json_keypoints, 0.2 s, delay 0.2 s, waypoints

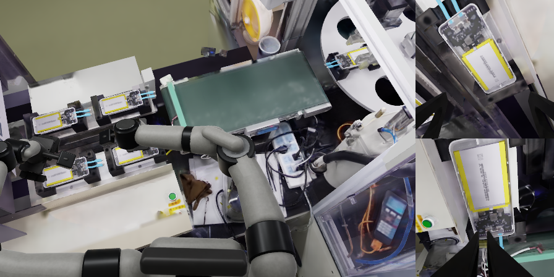R 383 191 280, 1 -1 -100, 99 16 1, 8. L 301 458 309, 1 0 -100, -98 18 -1, 89. Camera -49 -10 1336, 40 -1 -92, 2 -100 2
{"right": {"points": [382.3, 191.3, 400.1, 369.4, 188.4, 280.0, 397.5, 192.9, 280.3]}, "left": {"points": [300.2, 457.6, 429.2, 247.4, 467.3, 308.9, 354.4, 447.9, 309.5]}}

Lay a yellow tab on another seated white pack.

{"right": {"points": [387.6, 212.9, 391.3, 376.5, 210.2, 271.1, 403.1, 214.2, 271.6]}, "left": {"points": [299.8, 457.4, 429.4, 246.9, 467.6, 308.9, 354.9, 447.3, 309.9]}}
